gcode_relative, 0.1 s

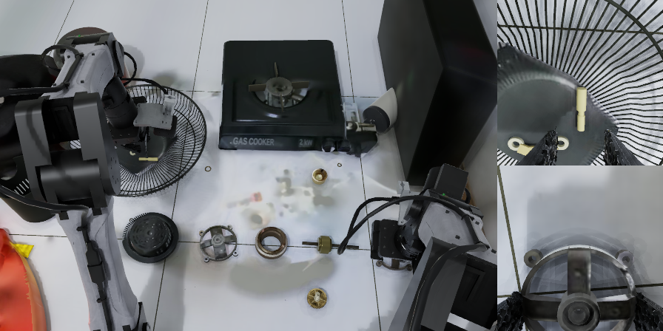R 254 -252 18, 23 0 -97, -3 -100 -1, 73. L 402 265 66, 2 -17 -99, -99 -10 0, 32. Camera -96 -17 779, 55 7 -83, 12 -99 0

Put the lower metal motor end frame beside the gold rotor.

T1 G91 G1 X0.5 Y0.2 Z0.0 A0.0 B-0.3 C0.0 S31.2
T2 G91 G1 X0.0 Y0.0 Z0.0 A0.0 B0.0 C0.0 S32.1
